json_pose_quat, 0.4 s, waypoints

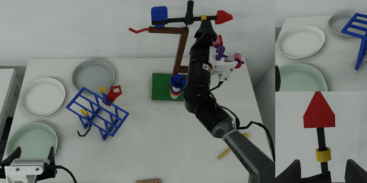R 474 -180 402, 98 -20 0, 0 2 -100, 44. L 191 301 208, 93 4 -36, 2 -100 -6, 88. Camera -12 5 912, 50 0 -87, 0 -100 0
{"right": {"position": [0.474, -0.180, 0.402], "rotation": [0.450, -0.442, 0.554, -0.544], "gripper": 0.044}, "left": {"position": [0.191, 0.301, 0.208], "rotation": [0.031, -0.824, 0.011, -0.566], "gripper": 0.088}}

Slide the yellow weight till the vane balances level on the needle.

{"right": {"position": [0.518, -0.185, 0.397], "rotation": [0.393, -0.448, 0.544, -0.591], "gripper": 0.045}, "left": {"rotation": [0.031, -0.824, 0.012, -0.565]}}
